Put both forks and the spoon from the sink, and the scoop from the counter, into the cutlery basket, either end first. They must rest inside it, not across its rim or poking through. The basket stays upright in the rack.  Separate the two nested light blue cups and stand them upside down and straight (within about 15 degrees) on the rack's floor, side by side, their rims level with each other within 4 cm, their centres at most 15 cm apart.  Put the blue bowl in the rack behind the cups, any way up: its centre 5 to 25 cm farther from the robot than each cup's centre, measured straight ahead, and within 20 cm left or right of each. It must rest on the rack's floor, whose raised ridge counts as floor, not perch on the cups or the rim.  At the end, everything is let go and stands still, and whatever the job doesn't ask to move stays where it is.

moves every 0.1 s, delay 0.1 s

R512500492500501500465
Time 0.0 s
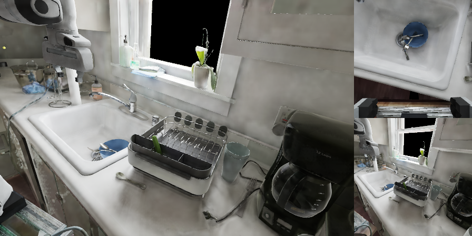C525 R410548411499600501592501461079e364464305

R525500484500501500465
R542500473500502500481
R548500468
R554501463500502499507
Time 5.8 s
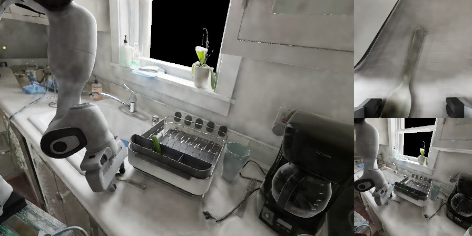C525 R466623368536593496489500401070e421482376

R500500501500500500495
R500500500500500500494
R500500500500500500494
R500500500500500500494
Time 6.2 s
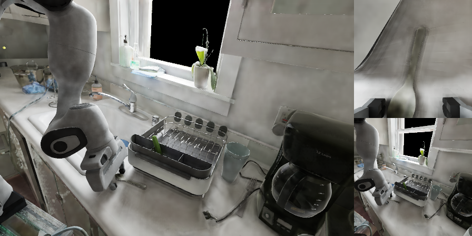C525 R466623368536593496489500401051e421482376

R500500500500500500494
R500500500500500500494
R500500500500500500494
R500500500500500500494
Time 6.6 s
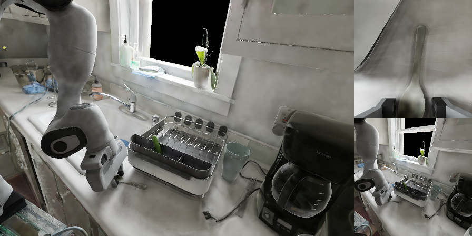C525 R466623368536593496489500401042e421482376

R500500500500500500494
R500500500500500500494
R500500500500500500494
R500500500500500500494
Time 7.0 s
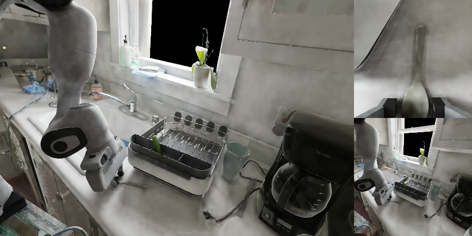C525 R466623368536593496489500401033e421482376

R500500500500500500494
R500500500500500500495
R500500500500500500495
R500500500500500500507
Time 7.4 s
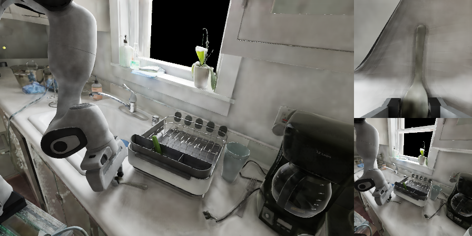C525 R466623368536593496489500401029e421482376

hold
hold
hold
R497488493
R494477487500499501500
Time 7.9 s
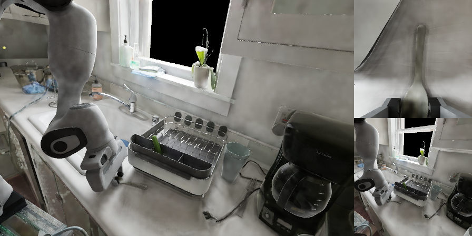C525 R466623368536593496489500401029e420480374

R491467480500495506500
R490466479500491510500
R494467475500487516500
R493468473500483520500
